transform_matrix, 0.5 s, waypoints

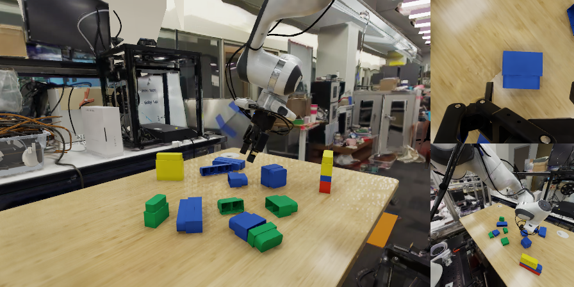R 686 -49 94, 22 35 -91, 88 -48 3, 87. Camera 106 499 316, 79 -58 -21, -59 -81 -1
matrix: 0.423 0.878 0.222 0.686 0.805 -0.477 0.352 -0.049 0.415 0.030 -0.909 0.094; gripper: 0.087

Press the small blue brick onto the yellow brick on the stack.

matrix: 0.457 0.865 0.205 0.687 0.783 -0.501 0.368 -0.040 0.421 -0.007 -0.907 0.076
